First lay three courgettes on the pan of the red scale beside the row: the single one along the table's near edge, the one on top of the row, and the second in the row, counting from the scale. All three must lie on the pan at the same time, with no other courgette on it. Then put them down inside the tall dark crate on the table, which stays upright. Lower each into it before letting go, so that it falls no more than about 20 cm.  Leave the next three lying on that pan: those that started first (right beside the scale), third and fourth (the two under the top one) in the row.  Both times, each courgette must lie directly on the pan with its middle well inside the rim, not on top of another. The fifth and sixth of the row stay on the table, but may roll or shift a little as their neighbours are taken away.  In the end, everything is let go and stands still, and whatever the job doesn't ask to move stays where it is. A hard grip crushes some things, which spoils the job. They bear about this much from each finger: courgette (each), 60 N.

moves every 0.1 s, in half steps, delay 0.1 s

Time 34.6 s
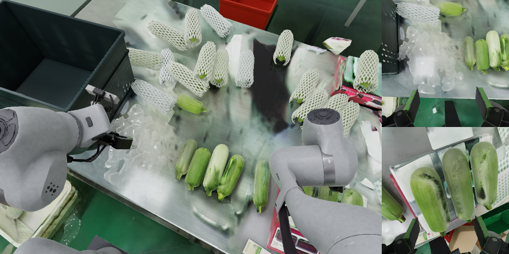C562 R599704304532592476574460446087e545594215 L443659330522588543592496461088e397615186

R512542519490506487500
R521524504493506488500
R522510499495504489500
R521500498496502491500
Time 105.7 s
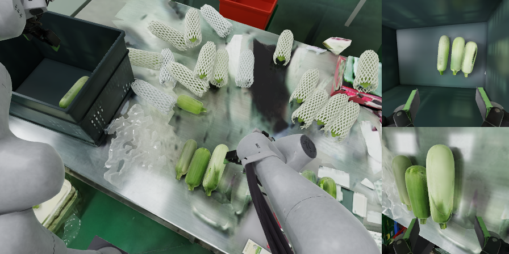C562 R535730331456589515584546473087e546600229 L370650411490594533593520469088e414596276

R469550533497506503500
R484534524496506502500
R493520518
R498514516
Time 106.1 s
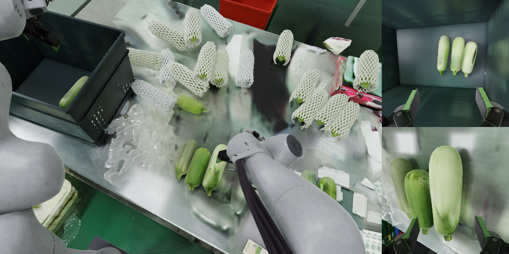C562 R530736334456588515584547472087e546604234 L370650411490594533593520469088e414596276

R497510514
R498512512
R498512510
R498514510
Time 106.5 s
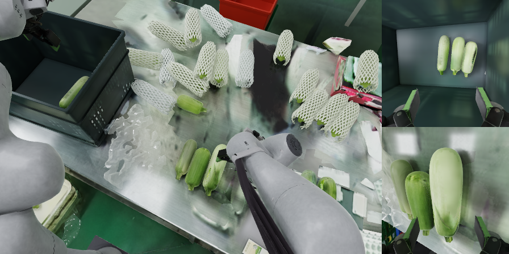C562 R530736335456588515584547471087e546604235 L370650411490594533593520469088e414596276

R499512507
R500508504
R501504502
hold
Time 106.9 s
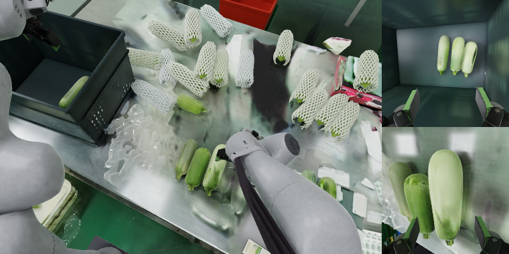C562 R529737336456588515583547470087e546605236 L370650411490594533593520469088e414596276

R502496499
R503496497
R503496497
R503498497
R503498497
R503498497
R500498496
R500498496
R500498496
R500498496
R500498496
R500498496
R500498496
R500498496
R490518498
R480538500502504499500
R473556503
R468570507501506502500
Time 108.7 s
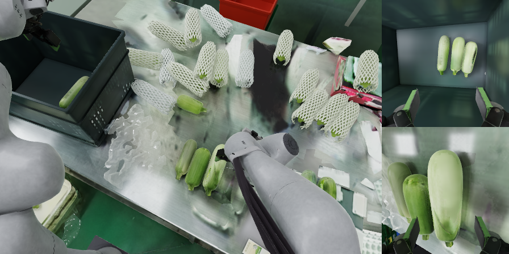C562 R529739336457589515584546470087e545606237 L370650411490594533593520469088e414596276

R468566512502506504500
R473558514502506506500
R477546518502504506500
R478538520502502506500
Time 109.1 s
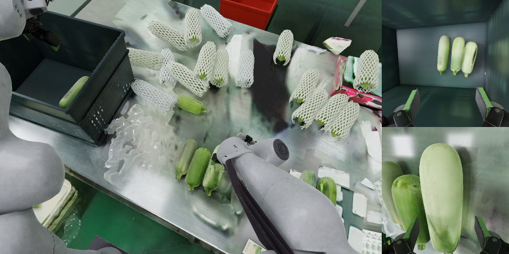C562 R525746335458590515584544468087e545608241 L370650411490594533593520469088e414596276

R480536524504502505500
R479536527504502505500
R481530526504502505500
R484524524505502507500
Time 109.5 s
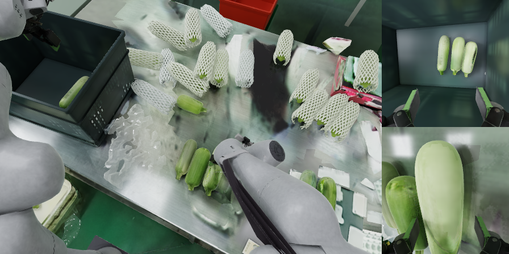C562 R524750335459590515584544468087e545610243 L370650412490594533593520469088e414596276

R488518523505502507500
R491514519505502507500
R491514519505502507460
R491514519504502505460
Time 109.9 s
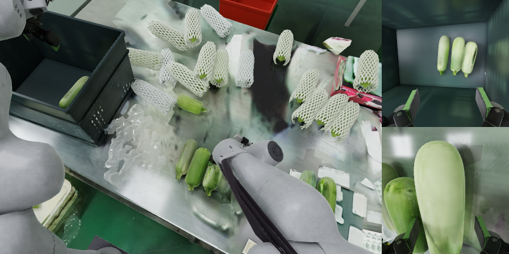C562 R523751336458590515583544467087e545611244 L370650412490594533593520469088e414596276

R494514516504500505460
R497510512502500504460
R504512505501500502460
R504512505501500502460
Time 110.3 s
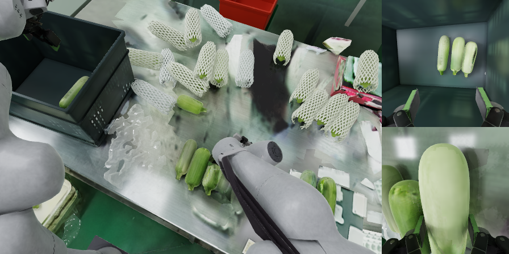C562 R522751338457588517582547468067e545612244 L370650412490594533593520469088e414596276

R515488500500500500460
R526466495
R545426487
R560386478
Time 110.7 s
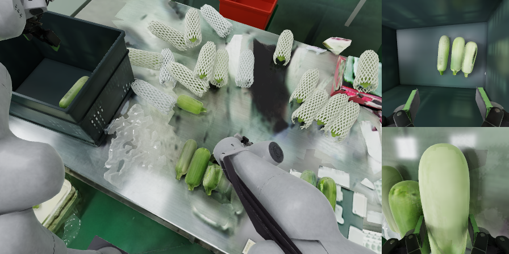C562 R523751338456588517582547467067e546611244 L370650412490594533593520469088e414596276

R575340463498498496490
R583302451498496494490
R601298430495498493490
R613312410494502492490
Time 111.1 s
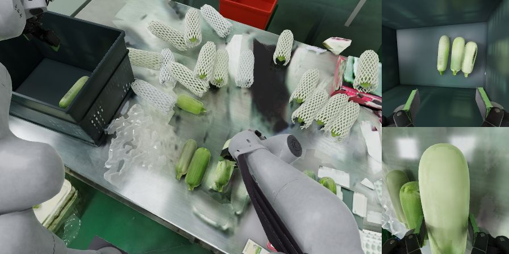C562 R534737339456588518582547469067e547606237 L370650412490594533593520469088e414596276

R630346392492504492490
R642378384492504492490
R649404381492504492490
R652420384492502492490
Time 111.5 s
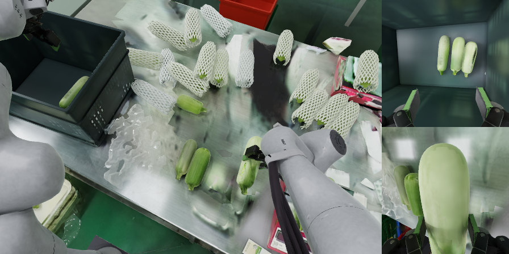C562 R555717330458589517583545468067e549597223 L370650412490594533593520469088e414596276

R651428387494500492490
R650432387494498492490
R647430393495498493490
R647426397495498493490
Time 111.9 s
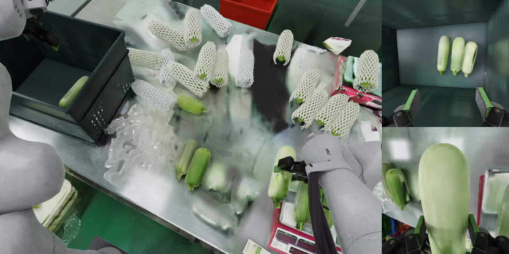C562 R580712317461591516584542467067e552595216 L370650412490594533593520469088e414596276

R649424401495498493490
R650424404495500493490
R652430404495500493490
R653438405494500496490
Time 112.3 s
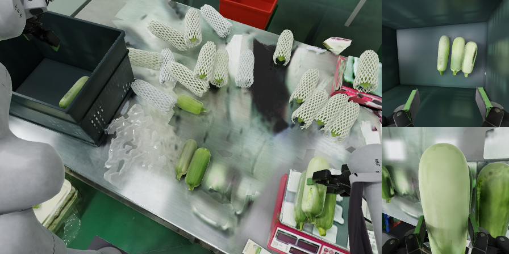C562 R604707304464592516586540467067e556595213 L370650412490594533593520469088e414596276

R645466413494498496490
R638494421492498497490
R603528440490498498490
R569550457490498498490
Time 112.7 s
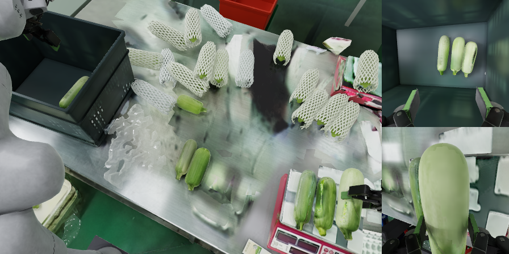C562 R627705293466592517586538466067e562597213 L370650412490594533593520469088e414596276

R535544474491498500490
R515530485493498499490
R506500489
R503478492
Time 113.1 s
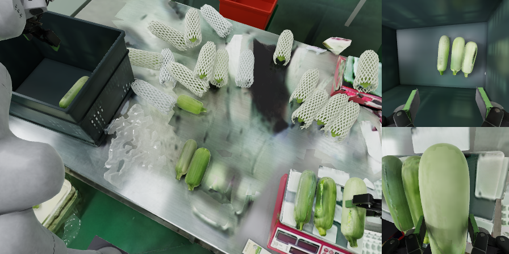C562 R633716289465593514586537466067e568601218 L370650412490594533593520469088e414596276

R501464493
R499460492
R498462490
R495464489
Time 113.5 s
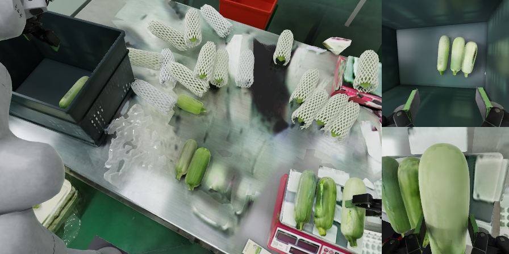C562 R634717290466593514587537467067e569602219 L370650412490594533593520469088e414596276

R494466487
R491470484
R491478484
R491488489
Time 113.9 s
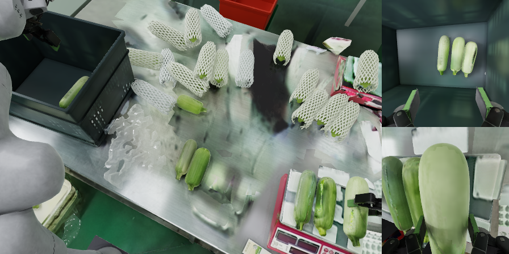C562 R635714290466593514587537467067e568601218 L370650412490594533593520469088e414596276

R492498492
R492506497
R493510499
R497508499
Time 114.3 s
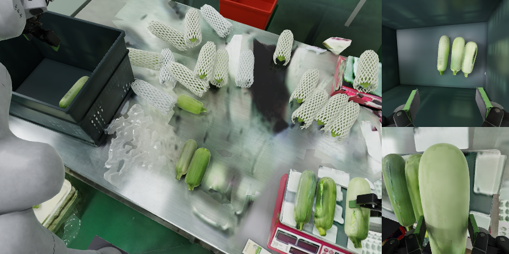C562 R634712288466593513587536466067e567600217 L370650412490594533593520469088e414596276

R501504502
R505502502
R505500502
R505500502
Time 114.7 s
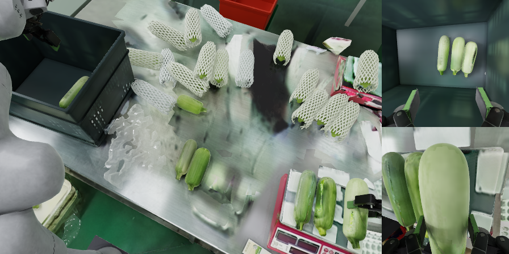C562 R633713288466593513587537466067e567600217 L370650412490594533593520469088e414596276

hold
hold
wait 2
R503526501
R503550503
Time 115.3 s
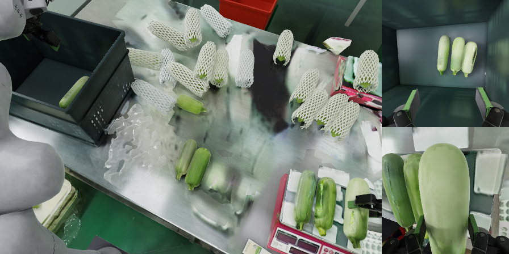C562 R634713288466593513587536466067e567600217 L370650412490594533593520469088e414596276

R503562503
R502566506
R504558509
R506550513
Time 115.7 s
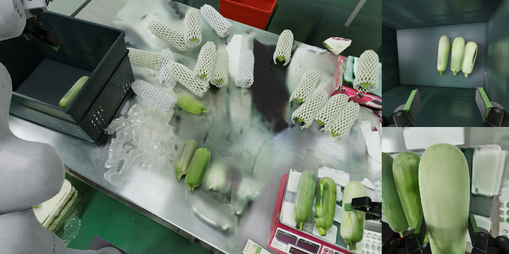C562 R634719287468594512587535464067e568601218 L370650412490594533593520469088e414596276

R506536515
R505524515505496502490
R505516515505496502514
R503512516505496502512
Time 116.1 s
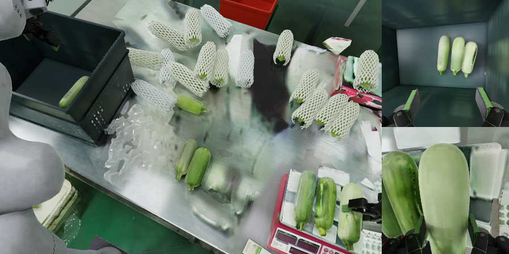C562 R634722287468594511587534463067e569602219 L370650412490594533593520469088e414596276

R502512514505496502512
R502510514505496502509
R508490509506498504500
R516470502
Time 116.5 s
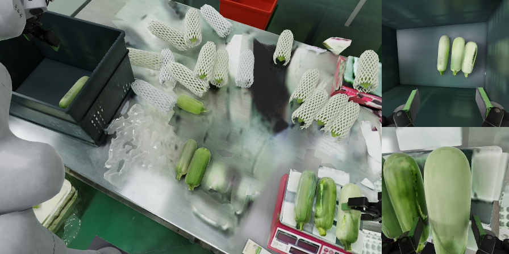C562 R634722288468594512587534465079e569602219 L370650412490594533593520469088e414596276

R516436491499500498500
R507406482497500493500
R476380469489500479500
R444364457481500467500
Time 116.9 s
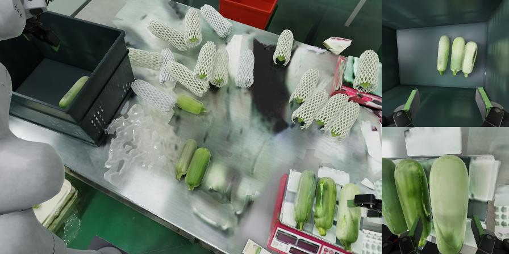C562 R637714289471595514588532466078e567600217 L370650412490594533593520469088e414596276

R410374454479502461500
R385394452480504459500
R391426454484504463500
R405450456488504466500
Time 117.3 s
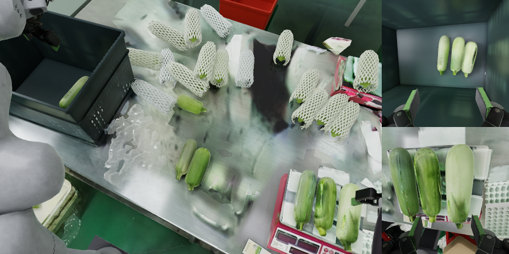C562 R628695286488599504593512465078e554592205 L370650412490594533593520469088e414596276

R440478463490504478500
R471496469494504487500
R494508476497504493500
R505512481495504493500
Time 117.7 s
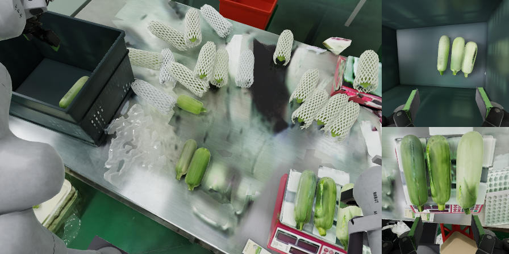C562 R617689284498600502594503465078e545589194 L370650412490594533593520469088e414596276

R508510483495504493500
R508508483496504495500
R505506487497504497500
R502502490
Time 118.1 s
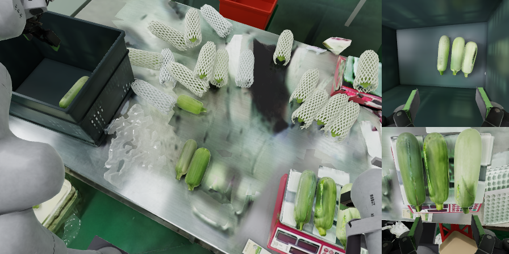C562 R618690282499600500593501464078e545589194 L370650412490594533593520469088e414596276

R501500493
hold
hold
hold
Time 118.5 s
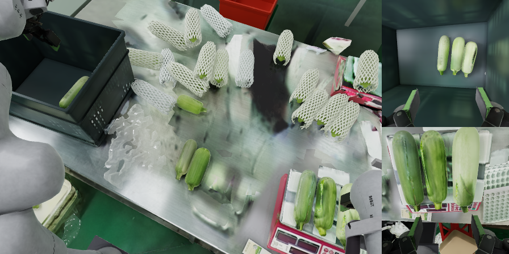C562 R618691281500600499593500463078e545589194 L370650412490594533593520469088e414596276

hold
hold
hold
hold
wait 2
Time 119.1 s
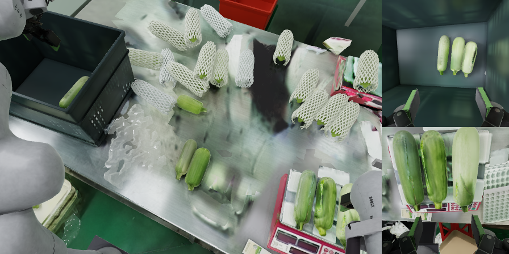C562 R618690281500600500593500463078e544589193 L370650411490594533593520469088e414596276

hold
hold
hold
hold
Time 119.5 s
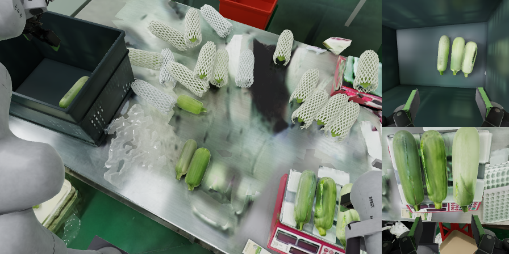C562 R618690281500600500593500463078e544589193 L370650411490594533593520469088e414596276

hold
hold
hold
hold
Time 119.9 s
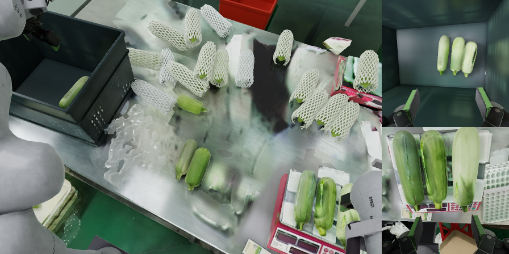C562 R618690281500600500593500463078e544589193 L370650411490594533593520469088e414596276

hold
hold
hold
hold
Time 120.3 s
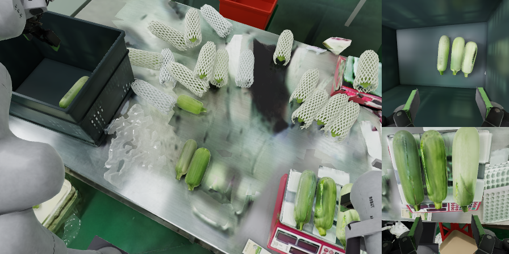C562 R618690281500600500593500463078e544589193 L370650411490594533593520469088e414596276

done
